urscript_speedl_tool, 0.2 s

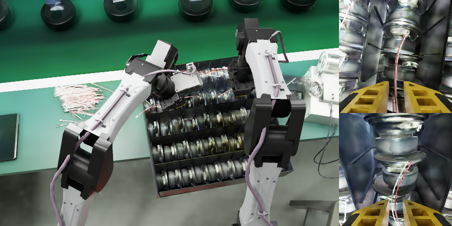R 196 841 429, 0 100 -2, 15 -2 -99, 14. L 15 840 398, 43 89 12, 31 -2 -95, 15. Camera 919, -2 92 38, 100 2 0

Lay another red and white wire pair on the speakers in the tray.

speedl(in_tool([-0.007, 0.002, -0.060, -0.01, 0.01, 0.00]), a=5) # right
rq_move(216) # right
speedl(in_tool([0.015, 0.005, -0.064, 0.00, 0.00, 0.00]), a=5) # left
rq_move(211) # left
